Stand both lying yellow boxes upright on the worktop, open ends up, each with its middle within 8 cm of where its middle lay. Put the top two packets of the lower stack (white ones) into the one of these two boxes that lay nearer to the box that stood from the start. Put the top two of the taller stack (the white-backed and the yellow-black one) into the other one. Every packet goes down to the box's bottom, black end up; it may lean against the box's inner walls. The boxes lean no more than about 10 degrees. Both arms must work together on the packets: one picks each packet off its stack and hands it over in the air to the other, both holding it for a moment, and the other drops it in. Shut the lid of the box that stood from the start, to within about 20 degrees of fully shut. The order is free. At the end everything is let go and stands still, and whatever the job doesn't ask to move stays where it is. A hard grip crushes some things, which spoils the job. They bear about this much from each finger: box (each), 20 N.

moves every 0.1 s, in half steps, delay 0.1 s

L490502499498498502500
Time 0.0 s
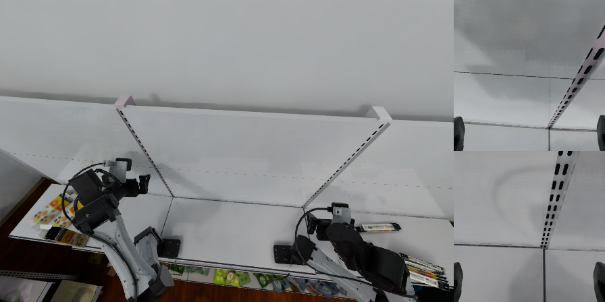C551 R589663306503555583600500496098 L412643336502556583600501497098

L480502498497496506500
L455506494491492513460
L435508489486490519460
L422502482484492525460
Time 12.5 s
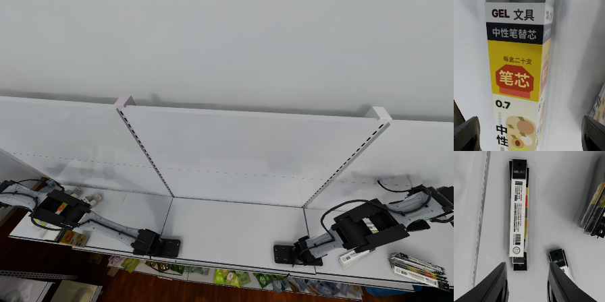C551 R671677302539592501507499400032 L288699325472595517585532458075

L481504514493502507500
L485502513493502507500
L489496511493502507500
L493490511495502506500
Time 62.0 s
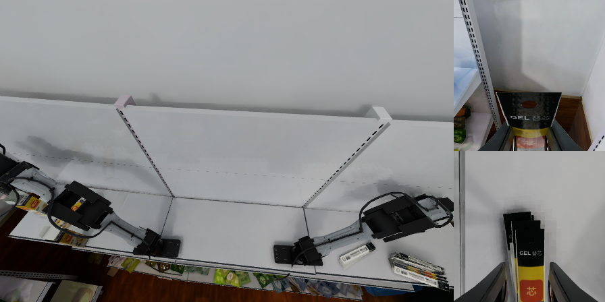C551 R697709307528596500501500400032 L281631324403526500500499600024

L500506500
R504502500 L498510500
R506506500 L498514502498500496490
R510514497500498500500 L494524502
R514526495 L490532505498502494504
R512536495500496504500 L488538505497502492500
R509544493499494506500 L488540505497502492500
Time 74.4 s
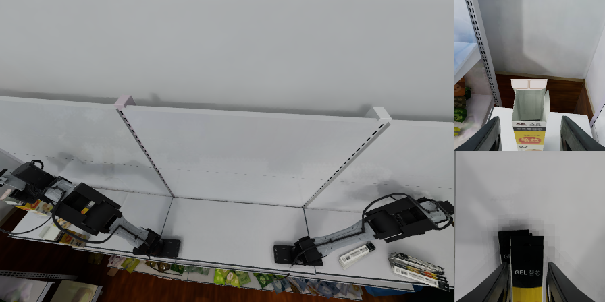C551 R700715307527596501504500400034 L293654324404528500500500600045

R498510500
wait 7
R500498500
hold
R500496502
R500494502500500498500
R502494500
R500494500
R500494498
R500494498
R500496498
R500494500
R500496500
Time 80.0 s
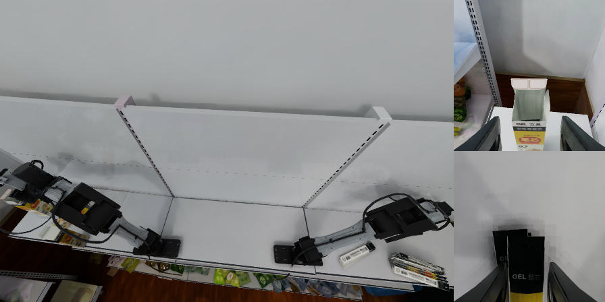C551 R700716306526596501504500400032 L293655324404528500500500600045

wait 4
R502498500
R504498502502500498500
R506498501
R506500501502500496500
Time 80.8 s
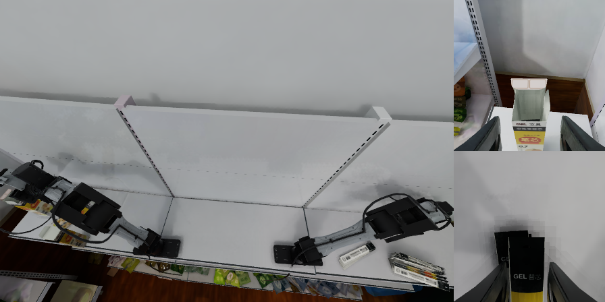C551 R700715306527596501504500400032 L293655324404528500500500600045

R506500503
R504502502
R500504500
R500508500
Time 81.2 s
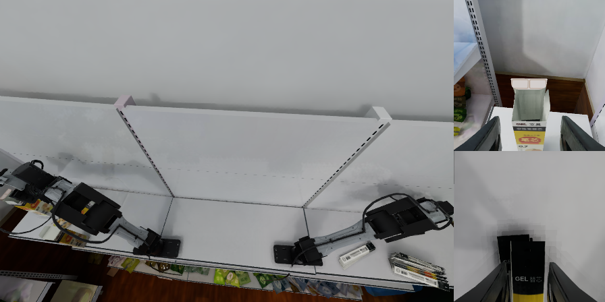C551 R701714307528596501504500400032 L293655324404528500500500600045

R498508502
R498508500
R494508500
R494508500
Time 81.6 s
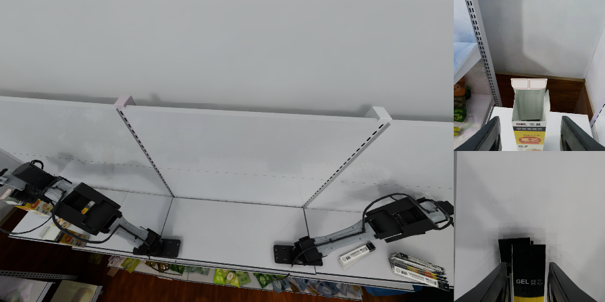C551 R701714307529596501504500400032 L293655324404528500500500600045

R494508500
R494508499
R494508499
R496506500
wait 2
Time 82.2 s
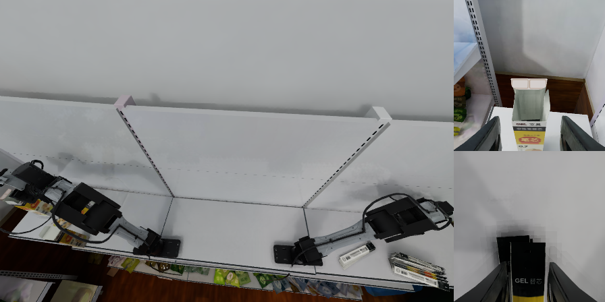C551 R701715307529596501504500400032 L293655324404528500500500600045

hold
hold
R500504500
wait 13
R498504500
R498504500
R498504500
R498504498
hold
hold
hold
hold
hold
R498502500
hold
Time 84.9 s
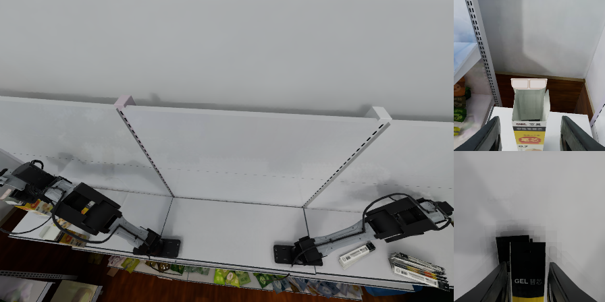C551 R701715307529596501504500400032 L293655324404528500500500600045

hold
hold
hold
hold
hold
hold
hold
hold
hold
hold
hold
R500498500
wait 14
R500496500
hold
hold
hold
hold
hold
hold
hold
hold
hold
hold
hold
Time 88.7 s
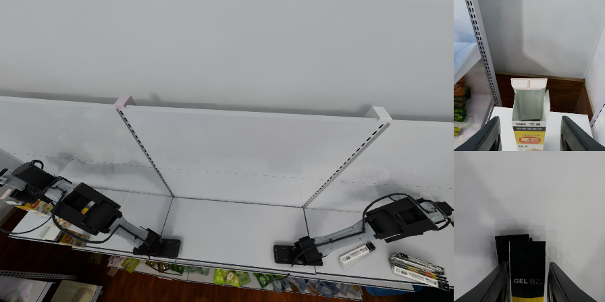C551 R700716307529596501504500400032 L293655324404528500500500600045

hold
hold
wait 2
R500500500500500502489
R500500500500500502489
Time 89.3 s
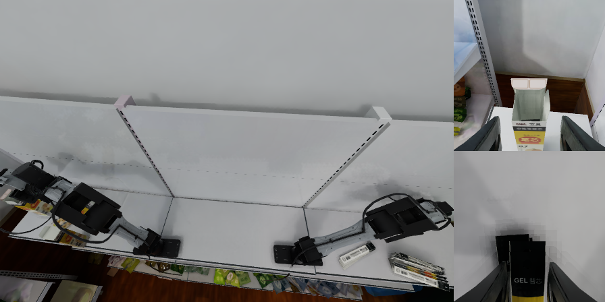C551 R700716307528596501504500400026 L293655324404528500500500600045

R502498502500500500494
R504498502
R504498502
R504498500
R504498500500500500507
R504498502
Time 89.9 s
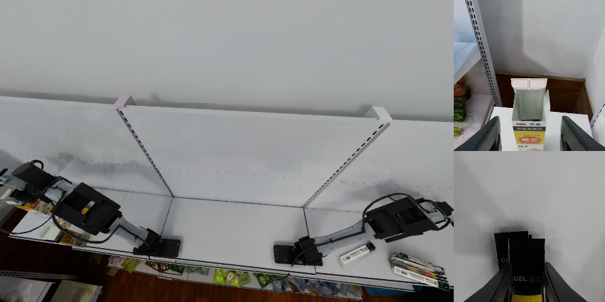C551 R700715306528596501504500400024 L293655324404528500500500600045

R506492501
R506490501500500496500
R504490502
R504486500502500496500
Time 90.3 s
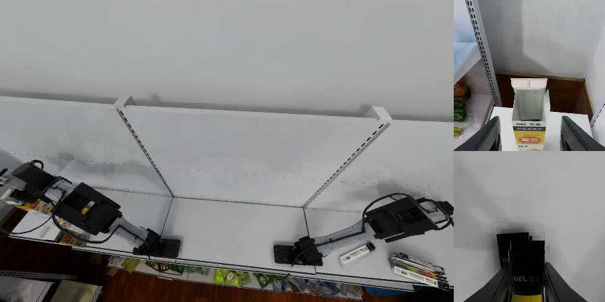C551 R700714307528596501504500400024 L293655324404529500500500600045

R504486500
R504486500
R504488502
R504490502
R504490502
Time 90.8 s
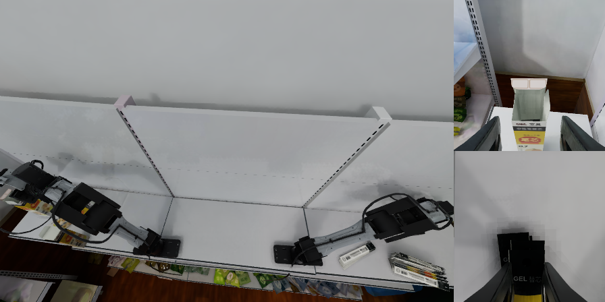C551 R700714307528596501504500400024 L293655324404529500500500600045

R504490500
R504490500
R502492502
hold
hold
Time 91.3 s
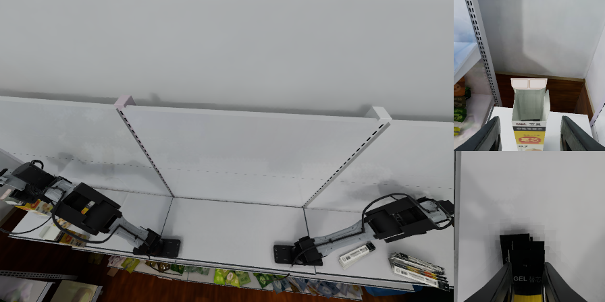C551 R701712307530595502504500400024 L293655324404529500500500600045

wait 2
R498504500
hold
R498504498
R498504498
R498504498
R498504500
R496496500 L510500503500504498500
R496490500500500498500 L523500506500508494500
R482474500502498500500 L551504510499516488533
R464460499504496502500 L577496514501524486533
R466466499 L568474516506520496514
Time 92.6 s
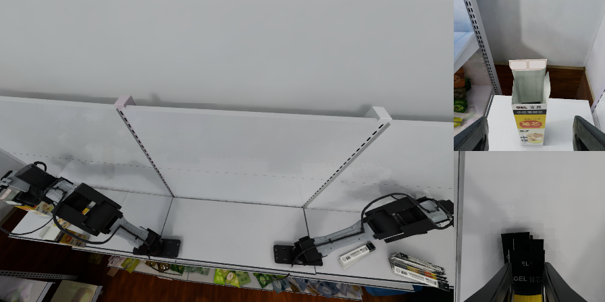C551 R700709307531595502504501400024 L299660324408538503505503600077

R452472500506496505500 L570466520508524497500
R434482502507494511500 L580484519505526490500
R418480501509492515500 L594496520503530484500
R444484503507492509500 L566484521505522494500
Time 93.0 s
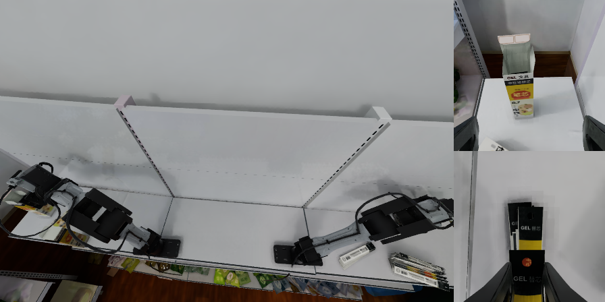C551 R691703306528596506505505400024 L311659325412545514516501599077

R442482505507492509500 L566484521506522496500
R428488504507490513500 L576498518505524490500
R410486504509490517500 L592504516503528484500
R434486505507492511500 L570490516505524492500
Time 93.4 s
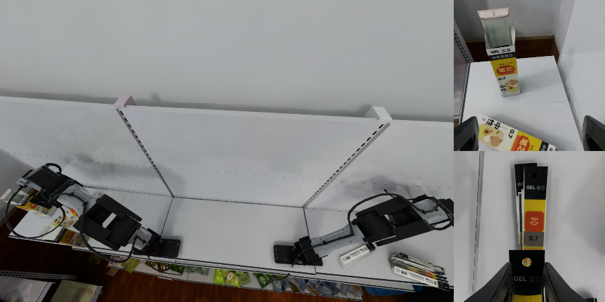C551 R681698306524597510507509401024 L322660327417551523526498597077

R434484507509490511500 L570488518505524494500
R424488506509490513500 L580500517503526490500
R410486507509488515500 L594508518503530486500
R432488508507490511500 L572496516503526494500
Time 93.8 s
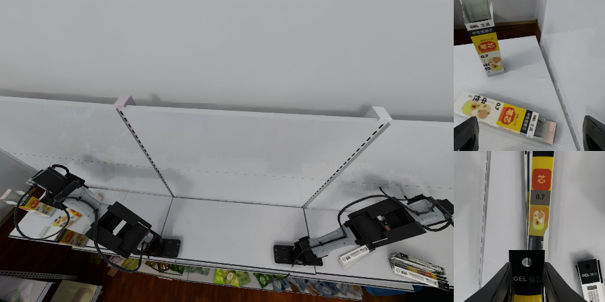C551 R669694306519597515509514401024 L333661329425557533536494593077

R433488512507490511500 L572496516505526494500
R423492512507488513500 L582504515503528490500
R409490514509488515500 L596510516503530488500
R433490514509490511500 L574500516505524494500
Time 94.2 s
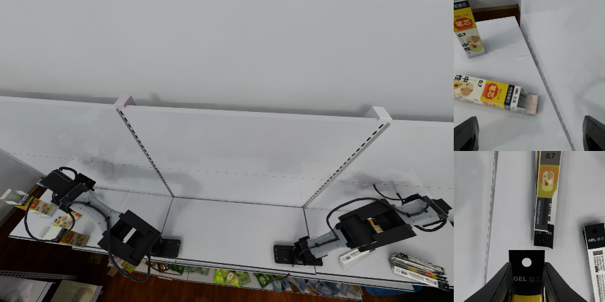C551 R657689307515597520511518402024 L347662330434561543547489588077

R431492514509490511500 L572500516505526494500
R421496515509488513500 L580508515505528490500
R407494516509486515500 L594510516505530486500
R431492516509488511500 L574502516505526492500
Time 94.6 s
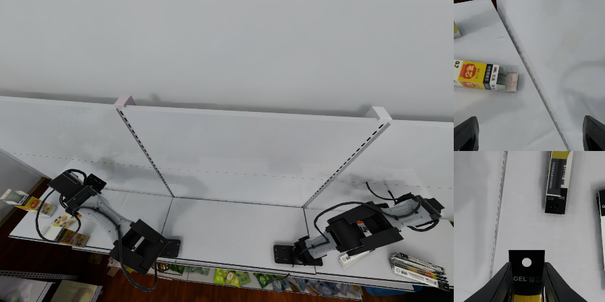C551 R647686308511597524514522403024 L357664331443565550554484582077

R431494516509490511500 L574502516507526491500
R421498515509488513500 L581510513505528490500
R407496516509488515500 L596512514507530487500
R431496514509490511500 L573502514507524491500
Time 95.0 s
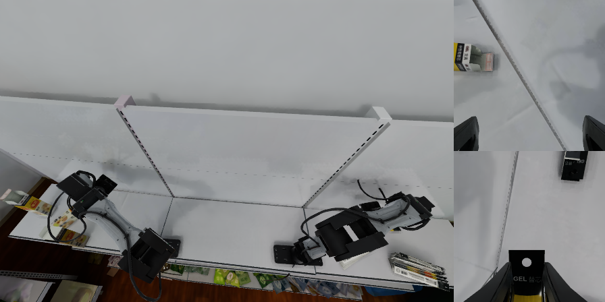C551 R635683309507596528518527405024 L369665333454567558563478575077

R431500516509490511500 L573504512507524491500
R421502515509490515500 L579510511507526487500
R407500516509490517500 L591512510509528485500
R431500514509492513500 L569506510509522489500
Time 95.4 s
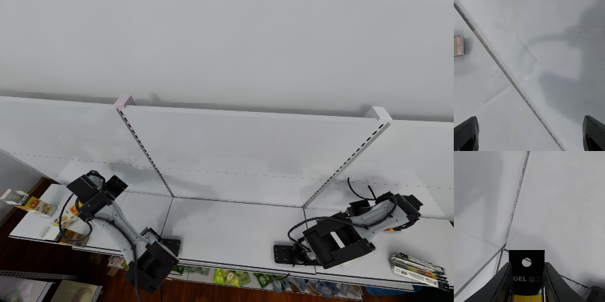C551 R622680311503594534523532408024 L383666335467567566571472564077

R431502516509494513500 L571506508509522487500
R421504517509492515500 L579508505509524483500
R407502516511490517500 L589512507508528481500
R429502514509494515500 L569506506507522485500
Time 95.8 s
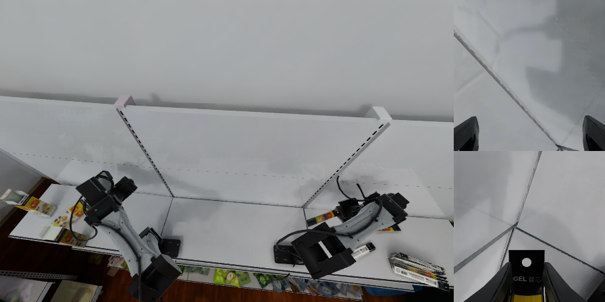C551 R610678313499592539528538412024 L394667335479567571577466554077

R429504514511494517500 L567506504507520485500
R421506515512490519500 L572508500507522483500
R407504514514488521500 L584510499508526479500
R429504512509492517500 L564506499507520483500
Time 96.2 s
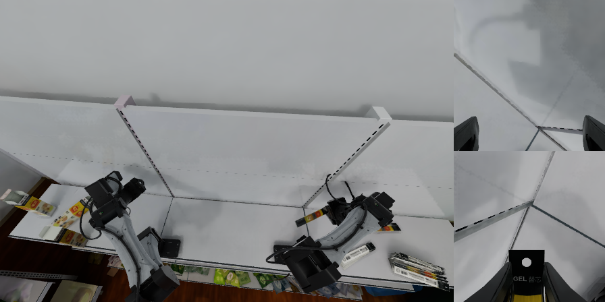C551 R599677315494589546533545417024 L404669336493566575580459544077

R429506512510490519500 L566504498507520483500
R419506511510488521500 L572506496506522481500
R404506510512484523500 L582508493506526479500
R430504506508490521500 L558506493505518484500
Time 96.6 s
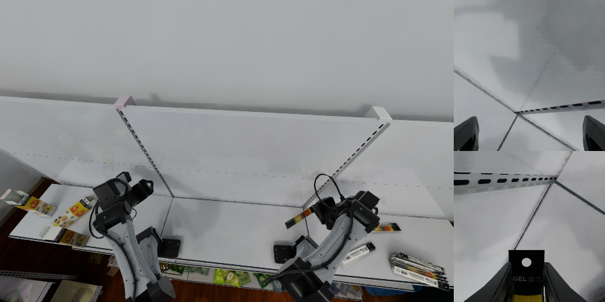C551 R586676316487584552539553424024 L415669336507564576582453533077

R432502504508490523500 L559504491504520482500
R422504503508484525500 L569504490504524480500
R414504503512480523500 L577504488504528478500
R412500501514478525500 L583504485504530476500
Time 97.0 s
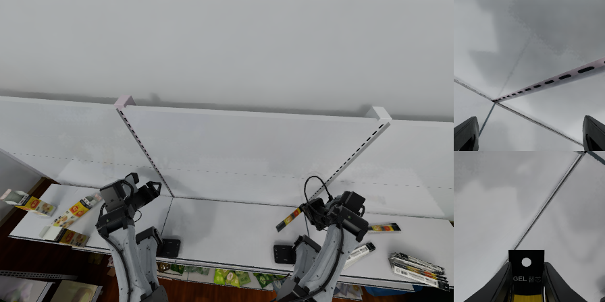C551 R574675317476578558545561435024 L425670335522562575581446521077

R411498497512476527500 L587504481504532474500
R429500496506482526500 L571502484504526478500
R429496494504480528500 L571496484504528476500
R425494492506474528500 L579494481504534474500
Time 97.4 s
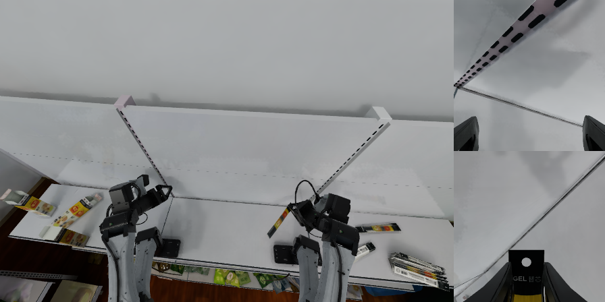C551 R562673316461569561549572450024 L436671332541558571578437506077

R443498491502482522500 L561496483502526478500
R443498489500480522500 L564492479502528478500
R439496489502474522500 L572490476502532476500
R429490486508468521500 L586486469502540472500
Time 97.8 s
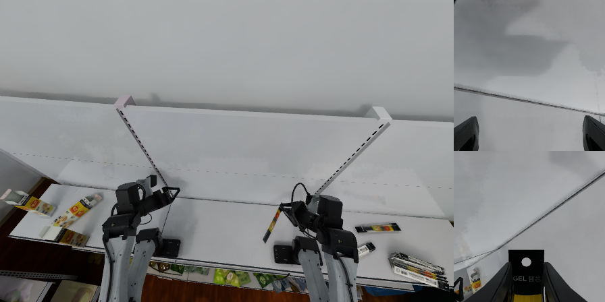C551 R553671315447560560549579463024 L446670330556552564572431493077

R426488484508466521500 L586486467499540470500
R430486484508468519500 L583484463497540468500
R437488489505472516500 L581484459495542468500
R439486491509476515500 L579480455494542470500
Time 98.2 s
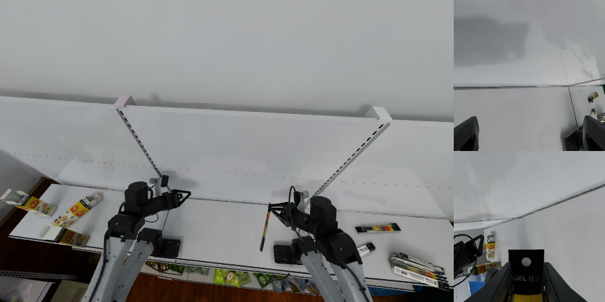C551 R538663312424542550544589492024 L461667326579539547555421473077

R439484493511478513500 L578478451492544471500
R439484493511480513500 L576478449490544473500
R440482497513480513500 L574482448486544475500
R437486495513482513500 L570482444486542477500
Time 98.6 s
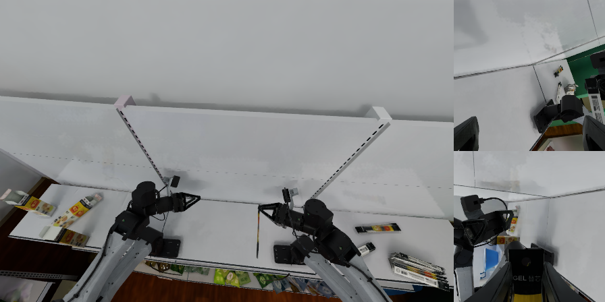C551 R528655308412526541533594512024 L473662320592528529537416461077

R433490494513482509500 L563482443486542479500
R452508500504492502500 L543490456487530487500
R452512502506494500500 L538490455487530489500
R441504495512492505500 L544484450491534485500
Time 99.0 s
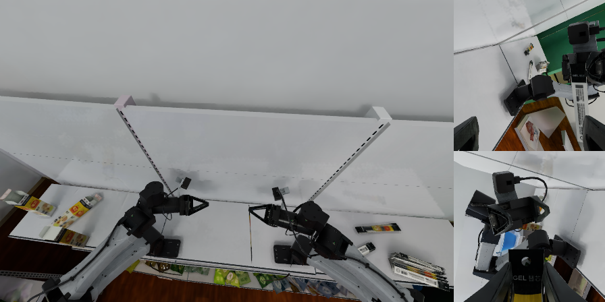C551 R519649305406512532521594526024 L482658313598519510521412458077

R448508496510492501500 L536486455493530487500
R452520498510496497500 L534492451489530491500
R454518498512498497500 L534488451491530491500
R453518494514496495500 L534486451493530491500
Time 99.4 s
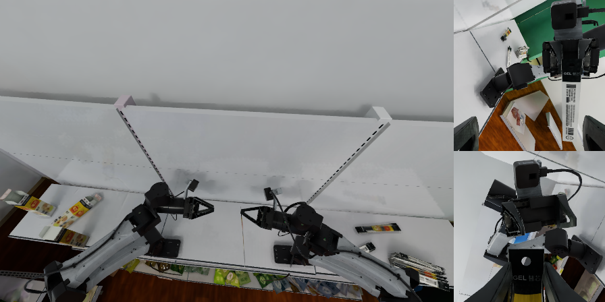C551 R511644300403501524509593535024 L489654306599510493506411456077

R468528505507502491500 L519496466492520495500
R477530508505504490500 L514496471494518497500
R481528508505504492500 L514494471496516494500
R480526506505502492500 L515494469496518494500
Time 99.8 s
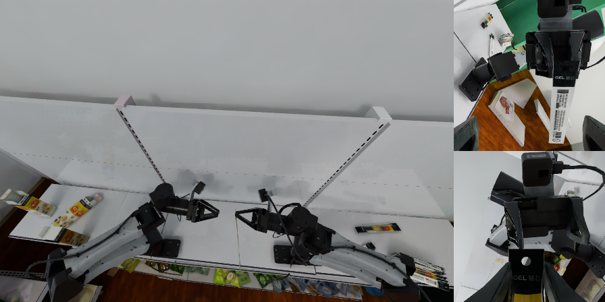C551 R508643299402498522507592539024 L493653302598507483499410457077

R482530505503502490500 L512494473496516496500
R482530505503502490500 L508498477496514498500
R485528507503502490500 L506496479498510496500
R485530509501502490500 L506492479498510496500
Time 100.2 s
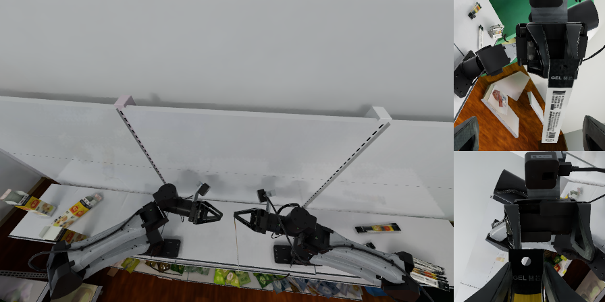C551 R506643299402497521506591541024 L496651298597504476493409458077

R487530509501504490500 L506494479498510496500
R489530509501504490500 L506496481498510496500
R489530509501504490500 L503496484498508496500
R489530509501504490500 L499500488498506498500
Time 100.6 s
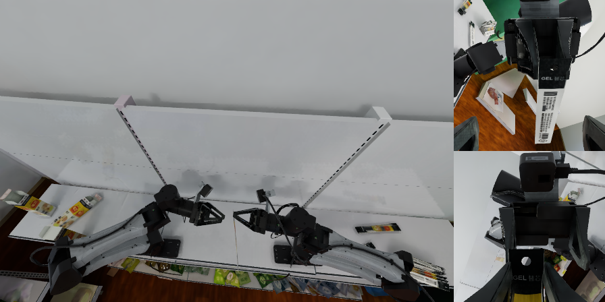C551 R506643299402498521507591541024 L497650297596502473490409459077

R491524507499502492500 L497502490
R496512504 L497502490
R498504502 L497502490
L497502492
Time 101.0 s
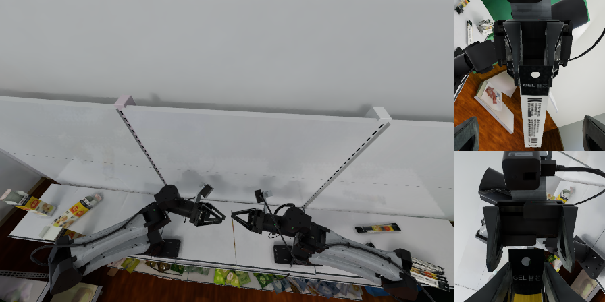C551 R505646299402501522510591541024 L497651296596502472490409460077

L498502494
L498500496
hold
hold
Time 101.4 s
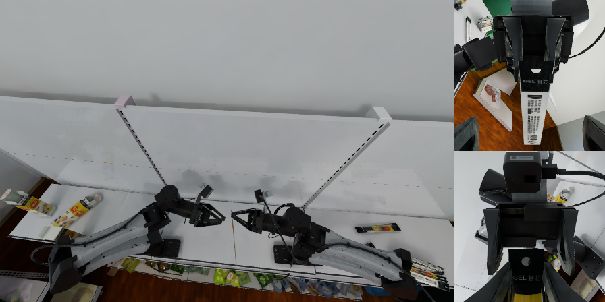C551 R505646300402502522511591541024 L497651296596502471490409460077

hold
hold
L504500500
L508500497
L518498495
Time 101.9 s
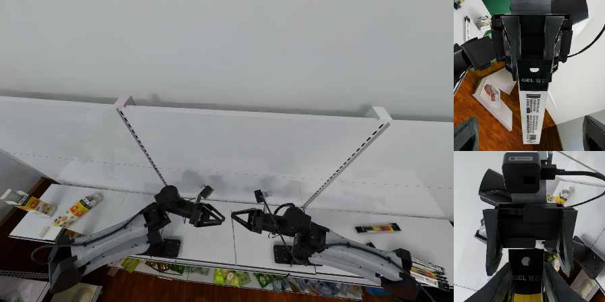C551 R505646300402502522511591541024 L497651295595501470489409460077

L526496496
L532496499
L533490505502492500500
L527484510504490498500
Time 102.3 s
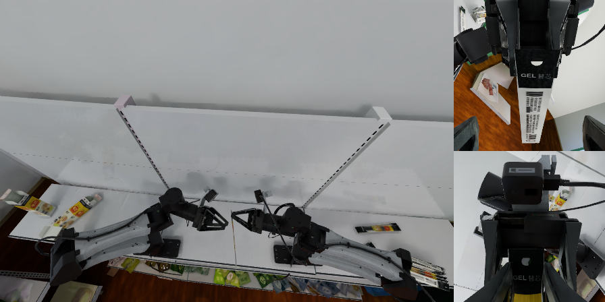C551 R505646300402502522511591541024 L501654292594504466490408462077

L525474510506490496500
L523466510507492491500
L523464510507492491500
L521468510507492491500
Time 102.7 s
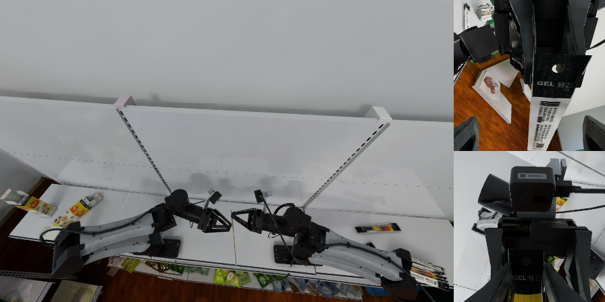C551 R505646300402502522511591541024 L504655291594505467492408462077

L521466508507492491500
L519466508505494494500
L515466511505494494500
L511466513505494492500
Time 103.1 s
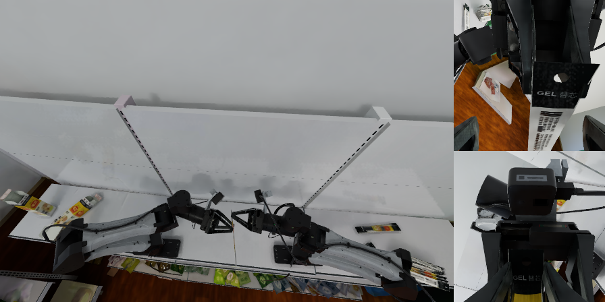C551 R505646300402502522511591541024 L506654291594505467492408462077

L509470511505494494500
L509470511505494494500
L509472509505494494500
L507480507506494496500
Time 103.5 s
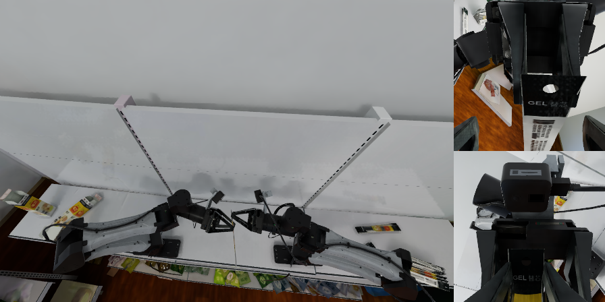C551 R505646300402502522511591541024 L506652291595503469490409461077

L502490506
L502496504
L500498502
hold
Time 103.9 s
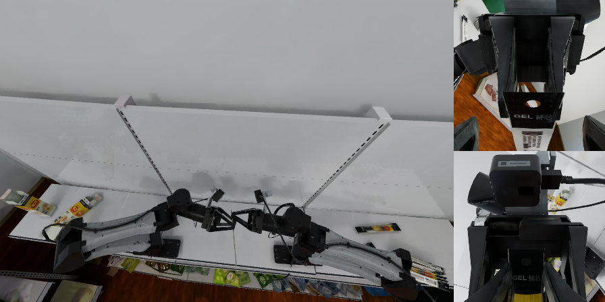C551 R505646300402502522511591541024 L507651292596503471490409459077

hold
hold
L500498498500502500460
L500498498500502500460
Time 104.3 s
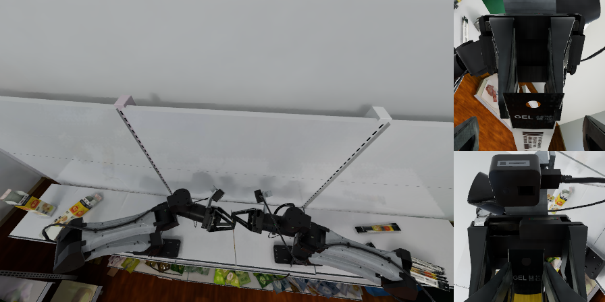C551 R505646300402502522511591541024 L507651292596503471490409459055

L500498498500502500461
L498502500498500500479
L498502500498500500491
L500502500498500500494
